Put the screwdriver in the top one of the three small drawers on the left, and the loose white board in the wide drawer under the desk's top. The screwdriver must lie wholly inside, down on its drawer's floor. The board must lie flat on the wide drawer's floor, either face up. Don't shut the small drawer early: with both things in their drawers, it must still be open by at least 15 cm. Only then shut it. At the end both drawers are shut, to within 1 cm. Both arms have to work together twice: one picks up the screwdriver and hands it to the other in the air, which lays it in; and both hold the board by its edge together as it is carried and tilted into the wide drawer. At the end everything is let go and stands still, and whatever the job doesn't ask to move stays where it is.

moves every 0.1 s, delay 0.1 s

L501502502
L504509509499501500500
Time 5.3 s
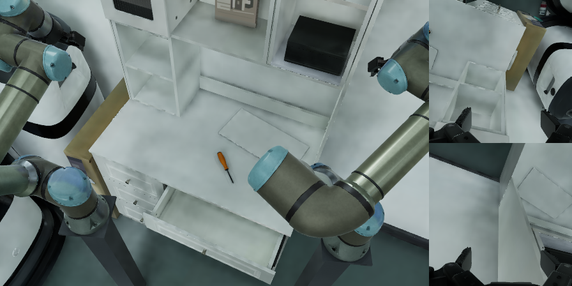C555 R636710457504588547400500510087 L389706485507586550401502511087

L508520520497502500500
L511533530495503499500
L512546538494504499500
L511559543493504498500
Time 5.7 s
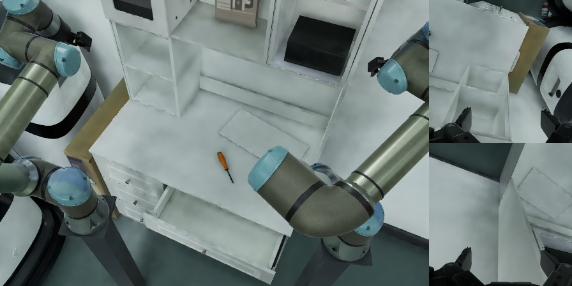C555 R636710457504588547400500510087 L393716494510589545401503515087

L509572546492505498500
L506584546492505497500
L501595543492506496500
L496605537491507494500
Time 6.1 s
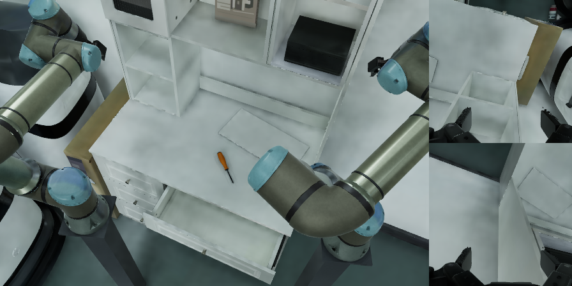C555 R636710457504588547400500510087 L396745511515592536402508521087

L490613528491507493500
L486619516492507492500
L483621503493506491500
L481620489493506490500
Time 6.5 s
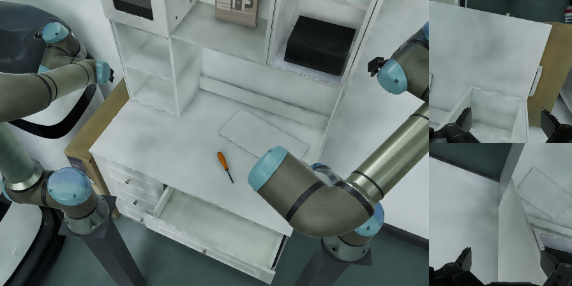C555 R636710457504588547400500510087 L392787518527593524406520528087

L481616476494505489500
L482609463496505488500
L485600452497504487500
L488588445498503487500
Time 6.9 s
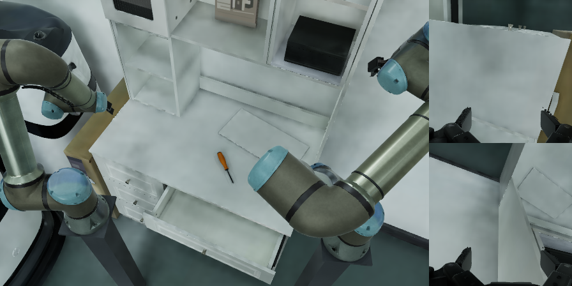C555 R636710457504588547400500510087 L385827507541590516412535532087

L493576440499502488500
L497563438500502488500
L501551439501501489500
L504540443501501490500
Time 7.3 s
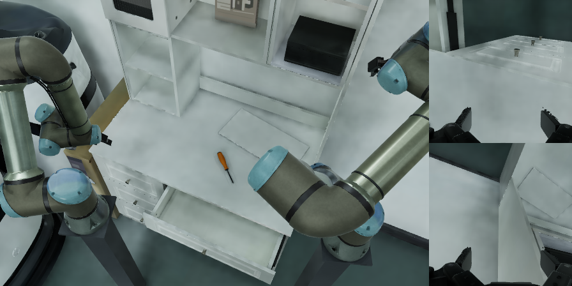C555 R636710457504588547400500510087 L383852485555582514419548534087

L506530448502500491500
L507522455502500492500
L507515463502499493500
L506509473501500495500
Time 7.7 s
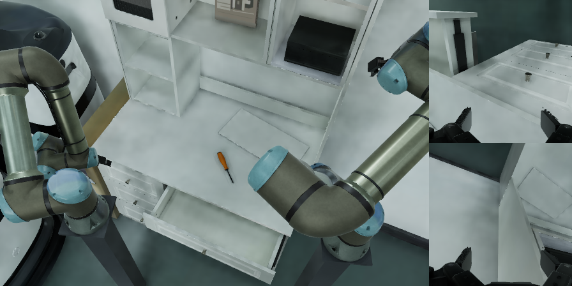C555 R636710457504588547400500510087 L385861468563576516424556535087

L504505484501500497500
L501502493
L500501498
hold
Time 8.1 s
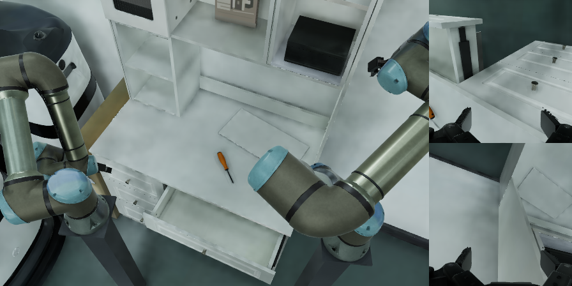C555 R636710457504588547400500510087 L386862464565574516426557535087

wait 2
L500508504
L502530515
L505559527
L509582530
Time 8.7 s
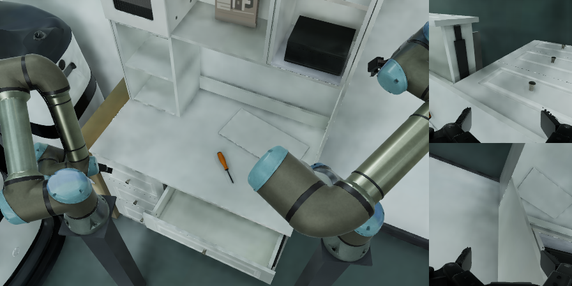C555 R636710457504588547400500510087 L386872469565574516426557535087

L512590524
L513582515
L511557507
L505527502
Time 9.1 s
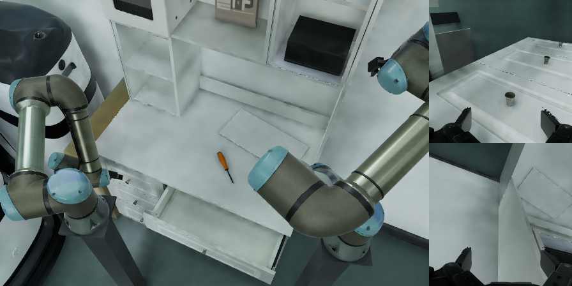C555 R636710457504588547400500510087 L391900475565574516426557535087

L501507500
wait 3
R498503501
R491511505499498501500
R480523509497496503500
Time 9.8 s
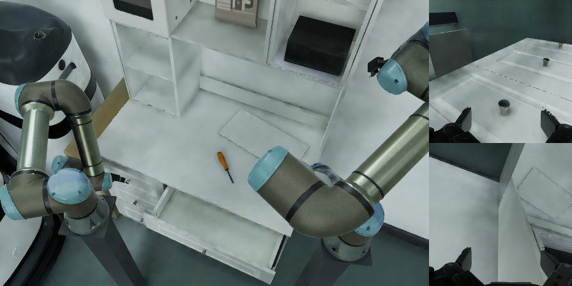C555 R635712457504588547400499510087 L391902475565574516426557535087

R467536513495494505500
R455548514493494505500
R443558512491492505500
R433566507490491505500
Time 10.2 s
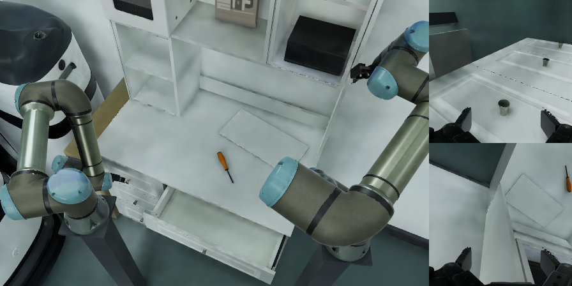C555 R620727462495592540400494502087 L391902475565574516426557535087

R425572499489490504500
R419575489489490502500
R417576477488489500500
R419574466489490499500
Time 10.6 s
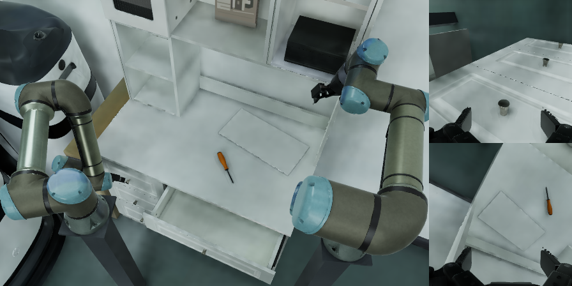C555 R592754460487596526401489490087 L391902475565574516426557535087

R425571456489490498500
R433566449491491497500
R444560446492491496500
R455551447494492496500
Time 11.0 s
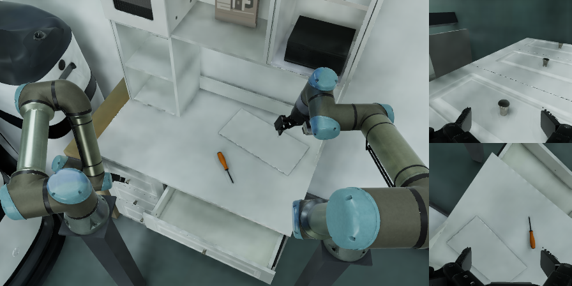C555 R566778444488599512403491480087 L391902475565574516426557535087

R467541453495493496500
R478530463496495496500
R488519477498497497500
R495508490
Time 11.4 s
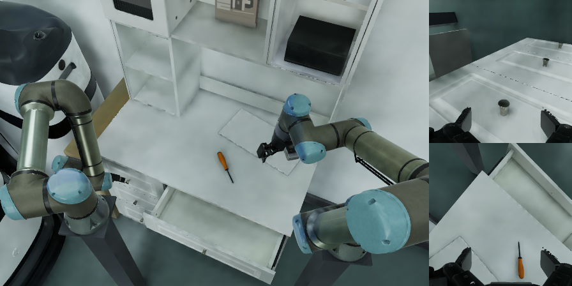C555 R557790430492599506404494473087 L391902475565574516426557535087

R499502497
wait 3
R499500502
R495500510
R489501522499499500500
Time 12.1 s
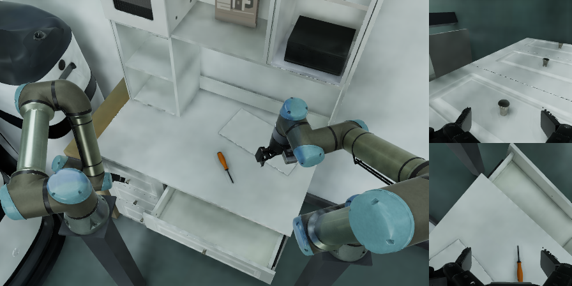C555 R556791430492600506404494473087 L391902475565574516426557535087

R483503534
R477507544499498499500
R471513552499498498500
R466521558499498498500
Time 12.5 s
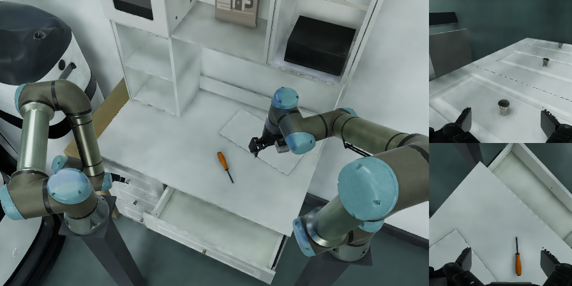C555 R549793445493600504404495471087 L391902475565574516426557535087

R461531561499498498500
R458543562499497498500
R455554561498497498500
R455565557498497498500
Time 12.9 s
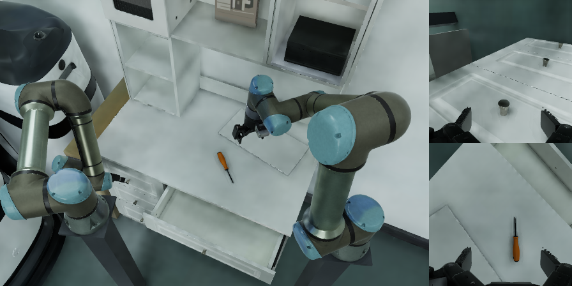C555 R535807467496600503405497468087 L391902475565574516426557535087

R455572550499498498500
R457578542499498498500
R460580534499498498500
R465579526499498498500
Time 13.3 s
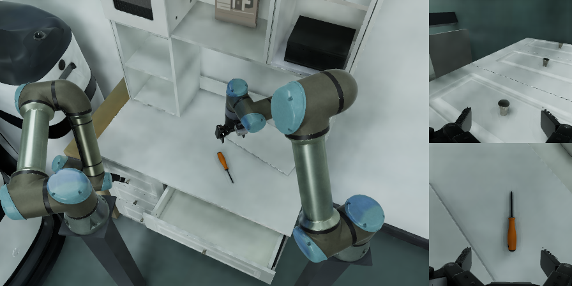C555 R520834484498600501406498466087 L391902475565574516426557535087

R471574518500498498500
R478563511500498499500
R484549507
R490531503
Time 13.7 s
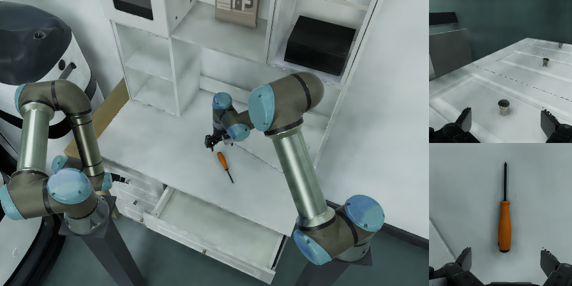C555 R511857490500600500407500463087 L391902475565574516426557535087

R495514501
R498504500
hold
hold
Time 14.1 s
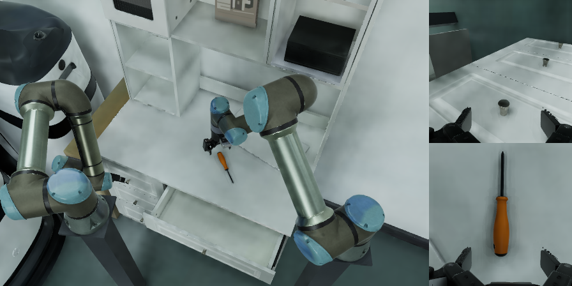C555 R510861490499600500407500463087 L391902475565574516426557535087

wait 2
L509509504
L524525510
L532533510
L521522505
L507507500
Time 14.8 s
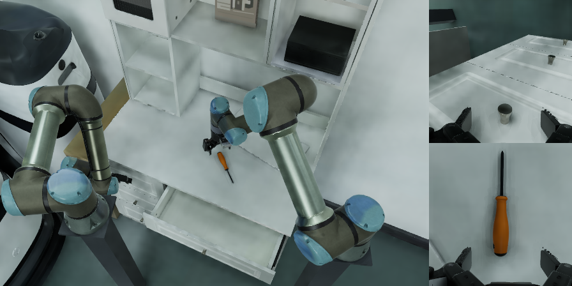C555 R510861490499600500407500463087 L399911478565574516426557535087

hold
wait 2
R502512500
R505534500
R506544500499501499500
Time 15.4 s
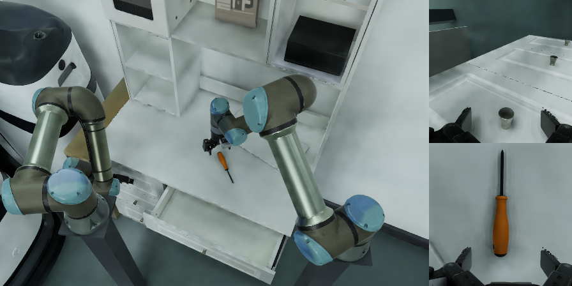C555 R510865490499600501407500463087 L399911478565574516426557535087

R505529501
R502509501
hold
hold
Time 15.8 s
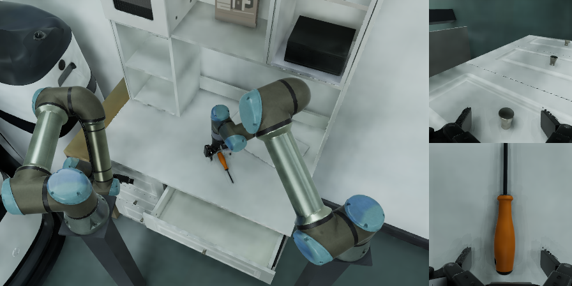C555 R511873490500600500407500464087 L399911478565574516426557535087

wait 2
R500499500500500500460 L500500500500500500460
R500499500500500500460 L500500500500500500460
R500499500500500500460 L500500500500500500460
R500499500501500500460 L500500500500500500460
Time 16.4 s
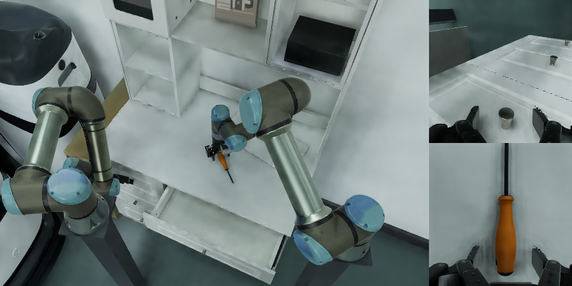C555 R511873490500600499407500464054 L399911478565574516426557535054

R500500500500500500460 L500500500500500500460
R499500501500500500460 L500500500500500500460
R499500500500499500471 L500500500500500500468
R500500500500499500476 L500500500500500500480
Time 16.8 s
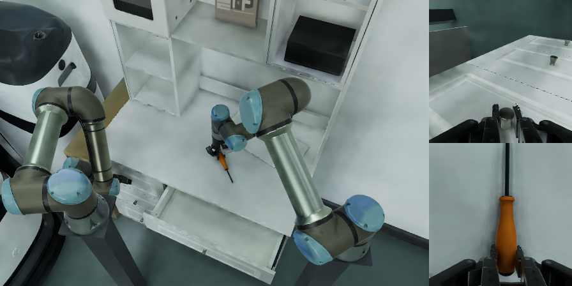C555 R511873490500600500407500464024 L399911478565574516426557535020

R500501499500500500476 L500500500500500500480
R499500500500500500476 L500500500500500500480
hold
hold
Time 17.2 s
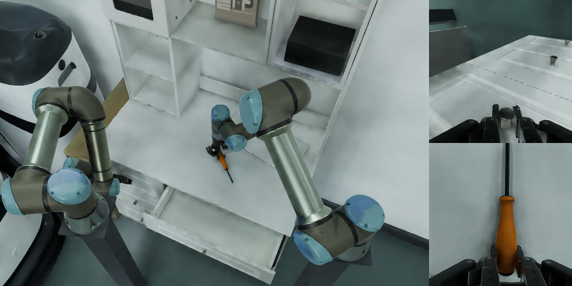C555 R511873490500600500407500464024 L399911478565574516426557535020

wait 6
R500494499 L498500496
R500488499500501501490 L497500492
R500483499 L495500488
R500482500 L495500488
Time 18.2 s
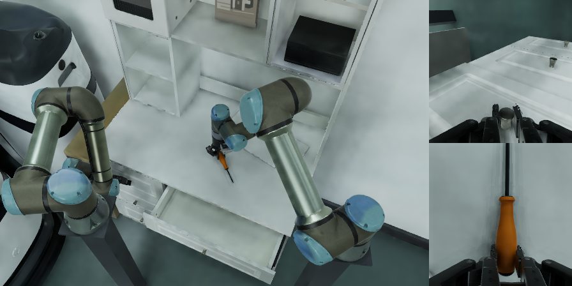C555 R511870489500600500407500464024 L398911476565574516426557535020

R500482501 L495500488
R500481500 L495500488
R500482500500501501490 L495500489
R499487497500503503490 L495500487
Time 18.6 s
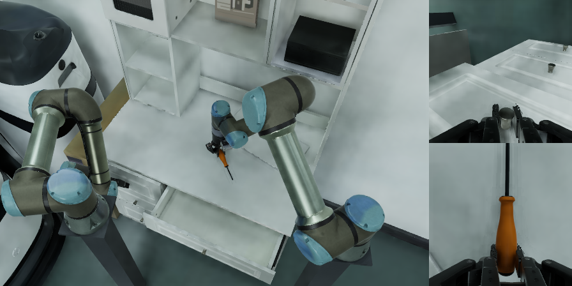C555 R511864489499600500407499464024 L396911472565574516426557535020

R498491494500504505490 L494500486
R498493493500505506490 L493500484
R498492493500505506490 L493501484
R498492493501505506490 L493501485
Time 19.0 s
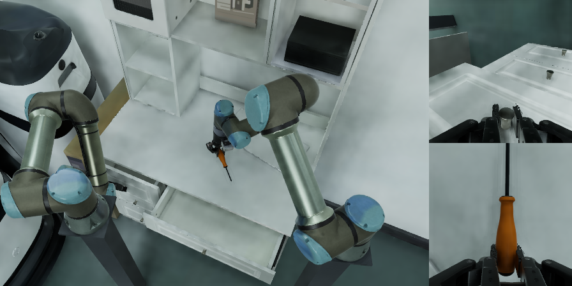C555 R510862486493600500405493469024 L394911467565574516426557535020

R498494496501504504490 L496501490
R498495495501504504490 L495501489
R498495495500504505490 L495501488
R498495491500505506490 L493501483
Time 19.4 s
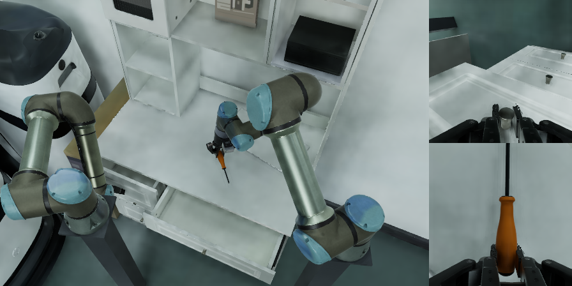C555 R510860483488599501404488473024 L392911463565574516426557535020

R497495492500505506490 L493501484
R497495491500506506490 L493501483
R498495495500504505490 L495501488
R499495495500504505490 L495501489
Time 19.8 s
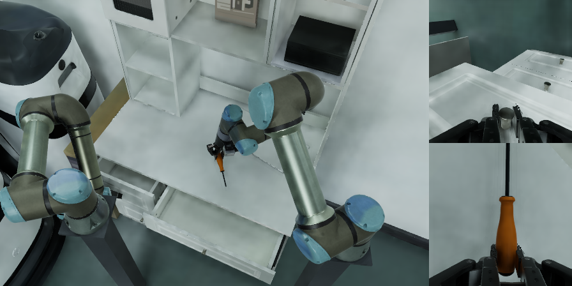C555 R509859480481598502404481479024 L390911458565574516426557535020

R498495495501504505490 L495501488
R497495492500506506490 L493501484
R497495492500506506490 L493501483
R497495492500506507490 L493501483
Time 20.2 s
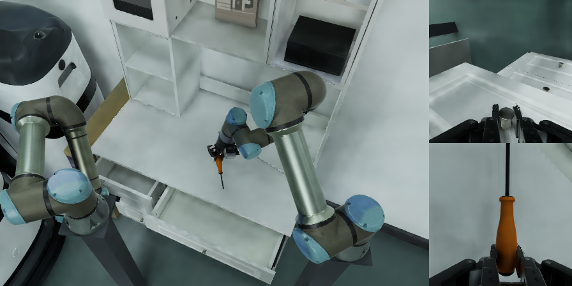C555 R508858477475597503404475485024 L388911453565574516426557535020

R499496495501504505490 L495501489
R498496495500504504490 L495501489
R498496494500504504490 L495501488
R497495491500505506490 L493501483
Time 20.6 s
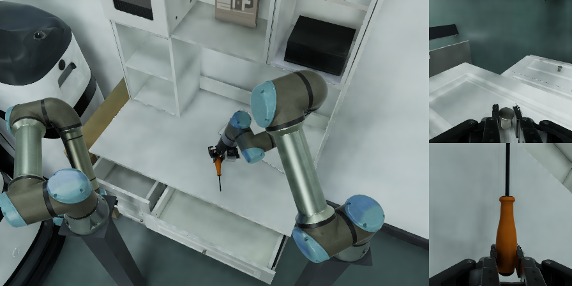C555 R507857475470595505405471489024 L386911450565574516426557535020

R498494491501505507490 L493501484
R498495491500506507490 L493501483
R499496495500504504490 L495501489
R498497495500504504490 L495501489
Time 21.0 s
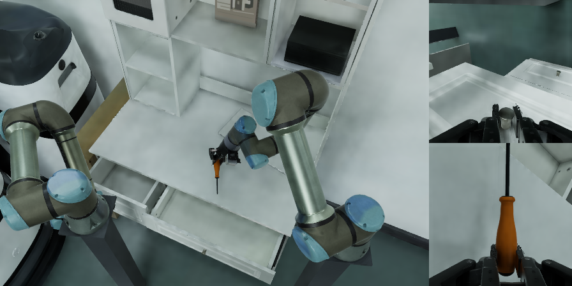C555 R506856471462592508407462495024 L383911444565574517426557535020

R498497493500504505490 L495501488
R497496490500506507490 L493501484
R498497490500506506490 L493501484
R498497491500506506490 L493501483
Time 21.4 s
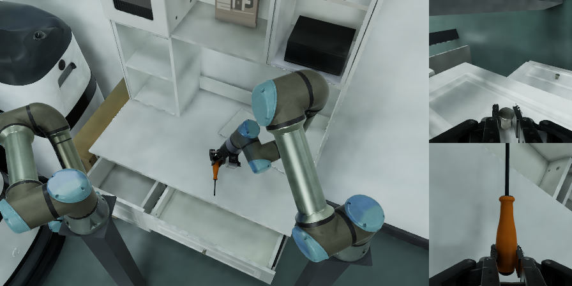C555 R505854468457590510410457500014 L381911439565574517426557535020

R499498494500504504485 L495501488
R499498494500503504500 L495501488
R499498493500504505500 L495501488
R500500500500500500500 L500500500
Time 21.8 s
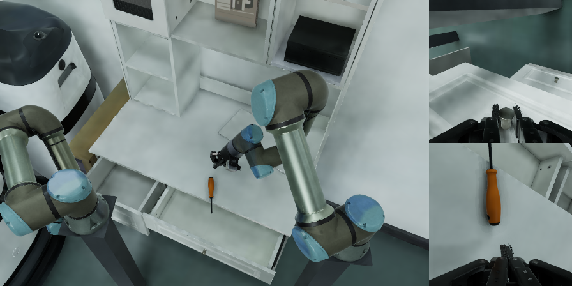C555 R504854465452587513413451504000 L379911435565574517426557535020

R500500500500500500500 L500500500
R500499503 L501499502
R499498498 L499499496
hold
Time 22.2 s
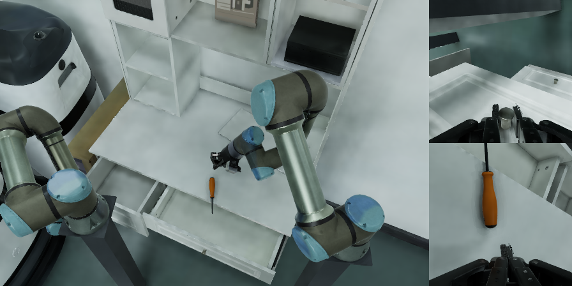C555 R504854465452587513413452504000 L379911435565574516426557535020

hold
hold
R499502496499499494540
R498504493498498489540
R497504491498498487540
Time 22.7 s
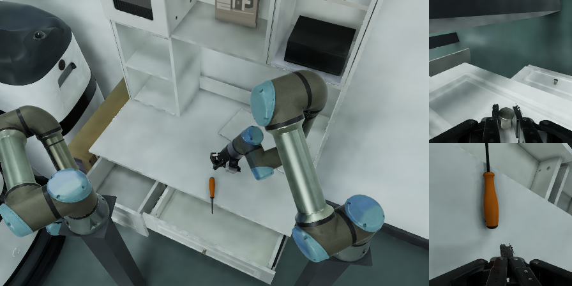C555 R504855464458590511410457504014 L379911435565574516426557535020

R497503493498498489540
R497502493498498489540
R497501494498498489540
R498501495499499491536
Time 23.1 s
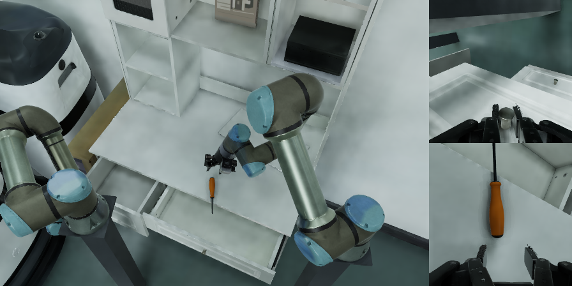C555 R503856461471596507404471503064 L379911435565574516426557535020

R498501496499499492523
R498501496499498493511
R497501496499498493500
R498501496499499494500
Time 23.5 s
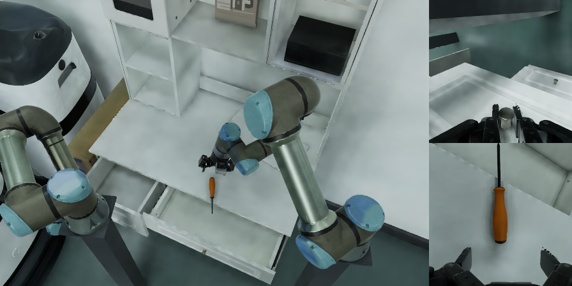C555 R503857460480598505402479502087 L379911435565574516426557535020

R498500497499499495500
R498500497499499495500
R498499498500499496500
R498499498500499496500
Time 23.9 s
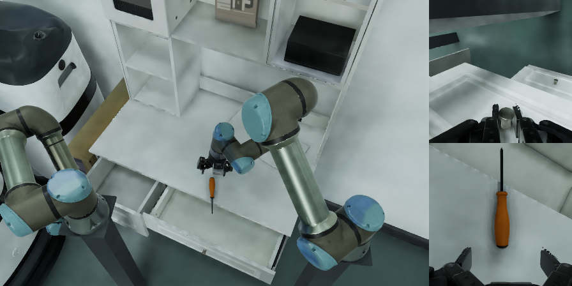C555 R502858458486599503401486501087 L379911435565574516426557535020

R499499498500500497500
R498499499499499497500
R498499499500499497500
R498500499500499497500
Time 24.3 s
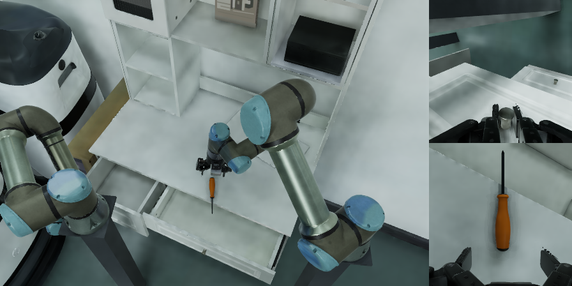C555 R502858457491600501400491500087 L379911435565574516426557535020

R499500498500500496500
R499500498499500496500
R499501497499499496500
R499501497499499497500
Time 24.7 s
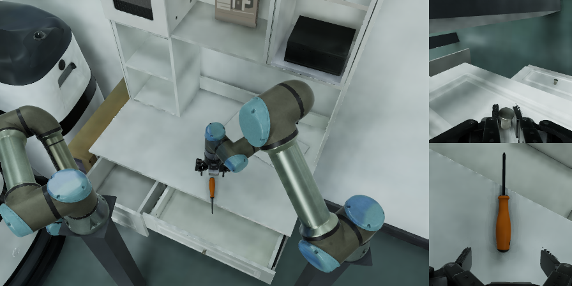C555 R502858457496600501400496500087 L379911435565574516426557535020

R499501497499499497500
R499501498499499497500
R499501498
hold
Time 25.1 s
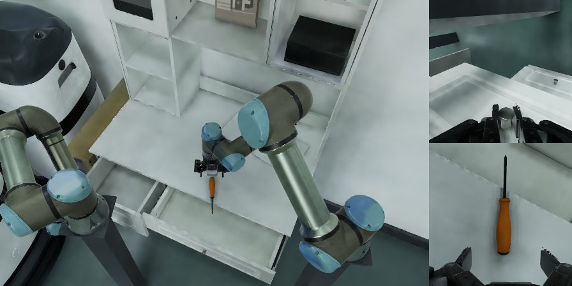C555 R501859456499600499400499498087 L379911435565574516426557535020

hold
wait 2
R500515500500501499500
R500542501
R500553501501502499500
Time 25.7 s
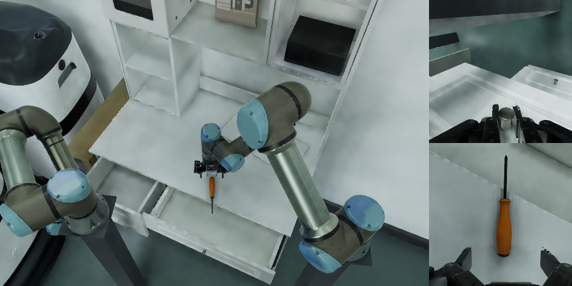C555 R501864456500600499400500499087 L379911435565574516426557535020

R501535500
R500510500
hold
hold
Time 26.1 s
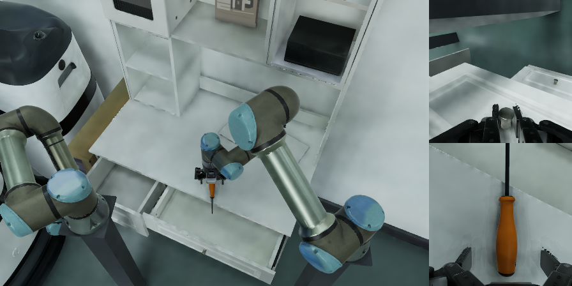C555 R502873456501600500400501500087 L379911435565574516426557535020

hold
R499499501500500501460 L501500501
R499499501500500501460 L501501501
R500499501500500501460 L501500500
R501499501500500500460 L501500500
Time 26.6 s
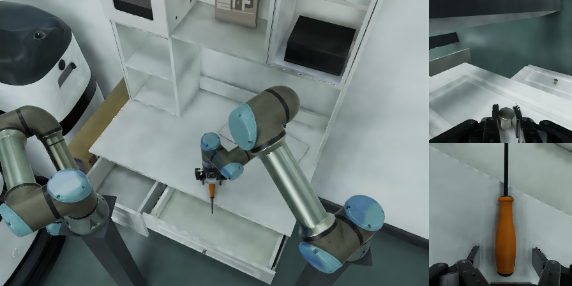C555 R501873456500600500400500500054 L379911435565574516426557535020

R501499500500500500460
R500499500500500500460
R500500500500500500471
R500500500500500500476
